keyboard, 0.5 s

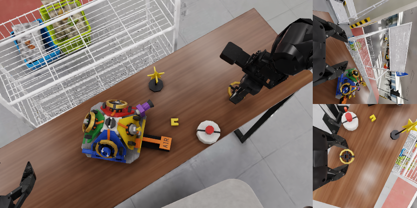R 271 1000 431, -13 98 15, 55 -6 83, 64. L -375 850 162, 1 43 90, 100 0 -1, 76. Camera 1089, 0 93 36, 100 0 0

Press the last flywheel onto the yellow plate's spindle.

R> a225 r96 s103 i14 q23 j29 x16 L> x1
